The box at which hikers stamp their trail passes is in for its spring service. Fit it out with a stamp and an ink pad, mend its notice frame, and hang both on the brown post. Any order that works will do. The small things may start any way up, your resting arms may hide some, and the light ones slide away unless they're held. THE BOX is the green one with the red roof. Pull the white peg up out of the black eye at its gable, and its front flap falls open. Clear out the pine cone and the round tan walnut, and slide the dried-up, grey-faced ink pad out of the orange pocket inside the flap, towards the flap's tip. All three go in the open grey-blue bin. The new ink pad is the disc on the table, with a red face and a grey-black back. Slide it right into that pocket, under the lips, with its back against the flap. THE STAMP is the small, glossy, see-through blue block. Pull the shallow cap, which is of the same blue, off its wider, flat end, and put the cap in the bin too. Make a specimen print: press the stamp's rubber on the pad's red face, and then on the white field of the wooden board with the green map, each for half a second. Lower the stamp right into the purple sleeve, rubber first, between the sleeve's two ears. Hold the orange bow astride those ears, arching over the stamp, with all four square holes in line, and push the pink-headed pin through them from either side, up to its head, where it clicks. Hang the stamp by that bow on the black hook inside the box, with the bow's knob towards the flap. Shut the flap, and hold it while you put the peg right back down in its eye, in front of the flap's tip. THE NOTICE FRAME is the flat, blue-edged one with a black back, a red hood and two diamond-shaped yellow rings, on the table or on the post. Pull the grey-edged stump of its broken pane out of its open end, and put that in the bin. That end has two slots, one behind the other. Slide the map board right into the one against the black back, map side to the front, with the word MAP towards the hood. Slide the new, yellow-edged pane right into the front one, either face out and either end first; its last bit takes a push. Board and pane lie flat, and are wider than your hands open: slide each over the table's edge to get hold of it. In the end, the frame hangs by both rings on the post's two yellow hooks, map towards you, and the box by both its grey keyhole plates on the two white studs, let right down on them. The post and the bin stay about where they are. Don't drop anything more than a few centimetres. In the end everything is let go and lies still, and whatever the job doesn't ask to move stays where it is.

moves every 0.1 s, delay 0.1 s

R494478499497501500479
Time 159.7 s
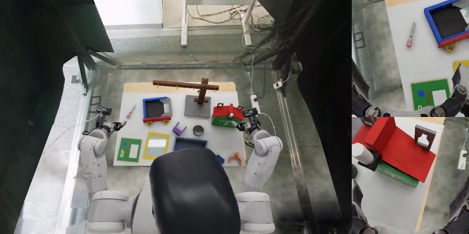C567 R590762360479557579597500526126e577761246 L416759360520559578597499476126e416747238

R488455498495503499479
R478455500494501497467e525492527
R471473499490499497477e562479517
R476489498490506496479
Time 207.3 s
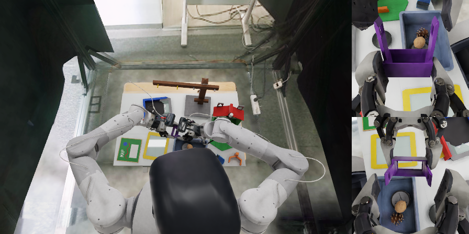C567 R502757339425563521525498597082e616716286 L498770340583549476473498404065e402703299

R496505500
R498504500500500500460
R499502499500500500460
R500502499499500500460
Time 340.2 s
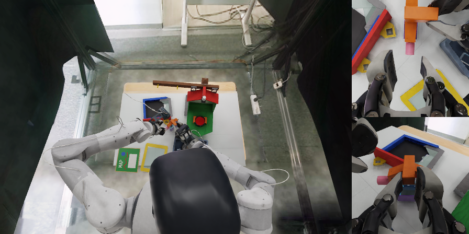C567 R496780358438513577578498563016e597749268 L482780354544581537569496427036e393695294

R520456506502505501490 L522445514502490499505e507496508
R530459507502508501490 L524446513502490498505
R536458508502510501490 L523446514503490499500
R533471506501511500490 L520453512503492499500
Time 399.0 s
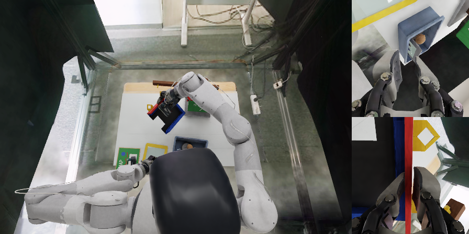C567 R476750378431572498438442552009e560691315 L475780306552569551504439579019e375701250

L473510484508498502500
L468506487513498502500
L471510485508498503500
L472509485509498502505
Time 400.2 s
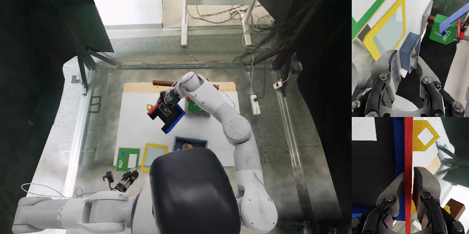C567 R476750378431572498438442552009e560691315 L441785295543533584501407537023e373696242

L476522488508499502505e508522483
L475525491510498502505
L475527491510498503500
L472519493508496503500e541525415
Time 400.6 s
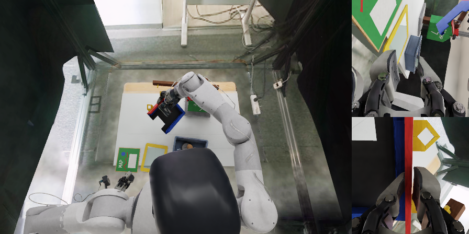C567 R476750378431572498438442552009e560691315 L436792292545522587500403524027e378706231

L462522490506494505500e552526420
L462523489504494506500e555527436
L470520493503494504500e549526460
L480514499503496502500
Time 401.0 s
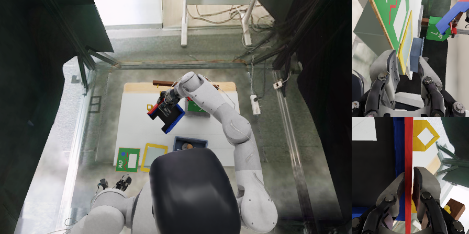C567 R476750378431572498438442552009e560691315 L429800289542515589502401516027e395717206

L487510500503497502500
L491508500502498501500e528517492
L493507499502499501500
L491506500
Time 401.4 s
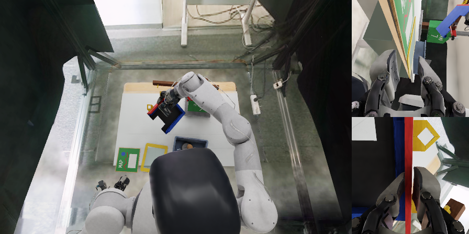C567 R476750378431572498438442552009e560691315 L426804288540513591502401513027e407725200

L493506500501499501500
L494506500502499500500e523515500
L495505500e521513500
L493503501
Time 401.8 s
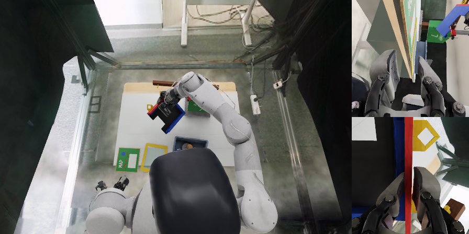C567 R476750378431572498438442552009e560691315 L425806288540510591502401510027e414729200

L496501500
hold
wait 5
L504501507
L506500513500499501500
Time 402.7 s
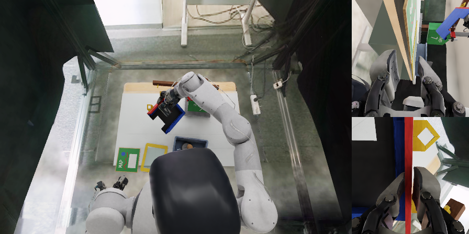C567 R476750378431572498438442552009e560691315 L424807288539511592503401510027e416731200

L506497516e516508500
L505497513e517508500
L502498512
L501499510
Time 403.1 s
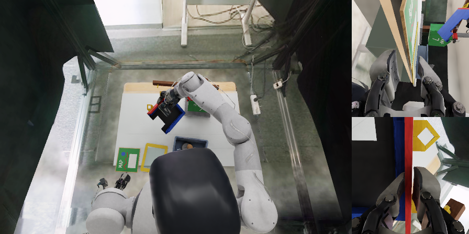C567 R476750378431572498438442552009e560691315 L426807293538511592503401511027e421733200

L501499508
L502500508e512506502
L502500508e514507502
L500499509
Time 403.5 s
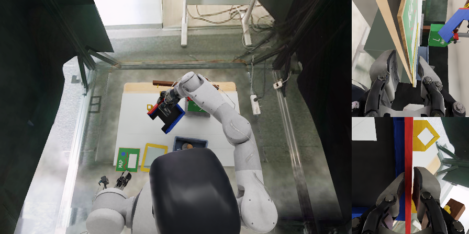C567 R476750378431572498438442552009e560691315 L428807296538511592503401511027e424735201

L500499505501499500473
L500499503500499500473
L500499501500500500485
hold
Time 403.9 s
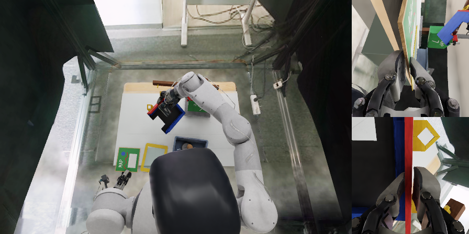C567 R476750378431572498438442552009e560691315 L428807298537510592503401510005e425736201

hold
hold
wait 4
L500486500
L500471500
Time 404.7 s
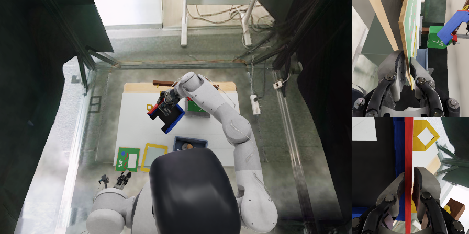C567 R476750378431572498438442552009e560691315 L428806298538511592503401510004e425735200

L503461504502503503497
L507459509503505506498e506486484
L512464516505509509498e504494493
L516469520507512510498
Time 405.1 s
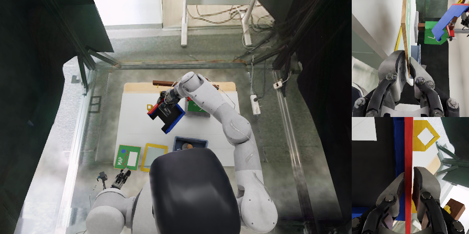C567 R476750378431572498438442552009e560691315 L431794299543512590509401509003e425730194

L517471522507513511498
L518471523507513511498
L518471522507513511498
L518471522506513511498
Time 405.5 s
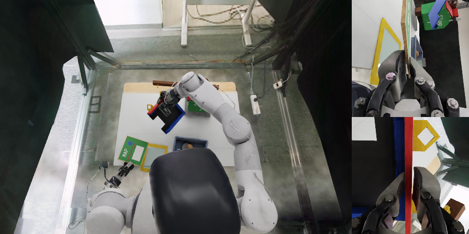C567 R476750378431572498438442552009e560691315 L439784306557513581525403498003e422730196

L518470522506513511498
L519470522507514511498
L519471522507514511498
L519471522507514511498
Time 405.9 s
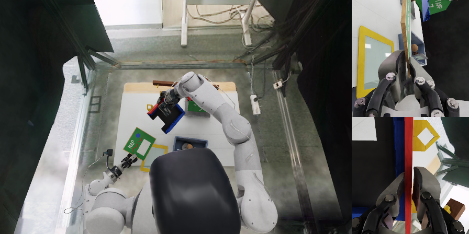C567 R476750378431572498438442552009e560691315 L446774313570518570538409485003e416731200

L521471521507514511498
L521471521507514511498e484509524
L513481513504508506498e492507516
L504490506503502501498
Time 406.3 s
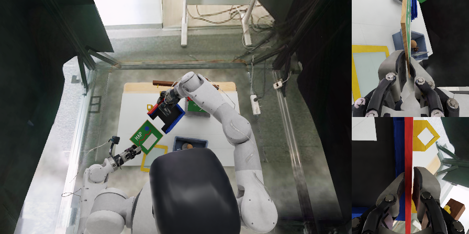C567 R476750378431572498438442552009e560691315 L453765320578524557547417471003e409733208

L502497501
L502497501
L501497501
L501497501
L501497501
L501497501
L501497501
L501498501
hold
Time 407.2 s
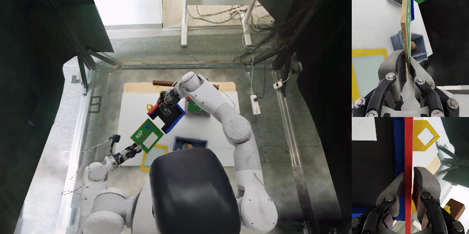C567 R476750378431572498438442552009e560691315 L454764321579524557547418469003e409734209

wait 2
L503498503499500501498
L505498506
L507497507499500502498
L506498507498500503498
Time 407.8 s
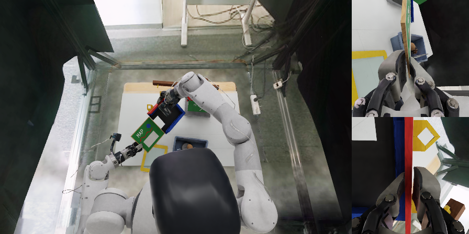C567 R476750378431572498438442552009e560691315 L455764323578525557548418470003e409734210

L504497504
L502499501
L499503500
L498505502
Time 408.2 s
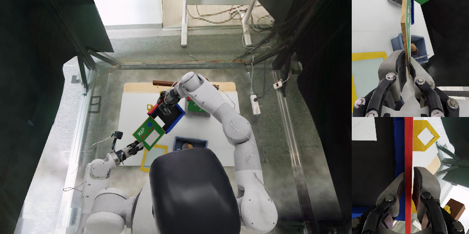C567 R476750378431572498438442552009e560691315 L457763324578527557550418471003e409735212

L501505506
L505503508
L504501506
L504501505
